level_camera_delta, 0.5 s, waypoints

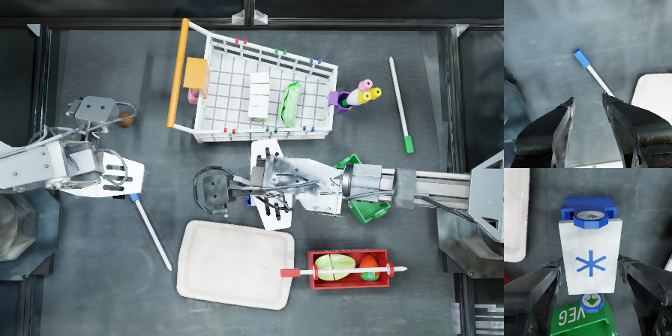R 47 795 69, 1 100 0, -14 0 99, 52. L -228 710 67, 0 100 0, 100 0 -9, 27. Camera 862, 1 99 14, 100 -1 0

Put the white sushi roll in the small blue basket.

R498446501500501501487 L500500500500500500501
